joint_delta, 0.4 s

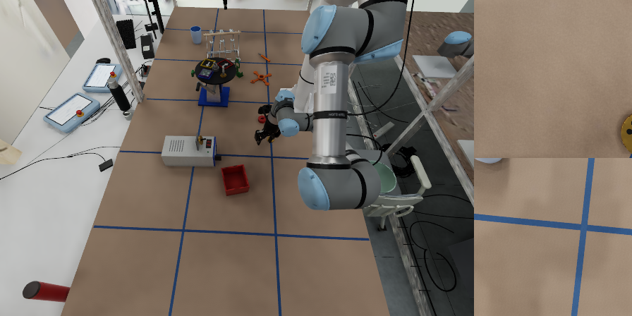R joints 87 -88 93 -95 135 -2, 506 -773 196, -4 2 -100, 10 -100 -3, 87. L joints -11 -83 -123 -110 -86 -14, 247 340 50, 19 2 -98, -91 -37 -19, 65. Camera 377 1107 1048, 1 -55 -83, -100 -3 1

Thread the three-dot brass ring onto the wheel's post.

R500500500500500500499 L504504497504390609501
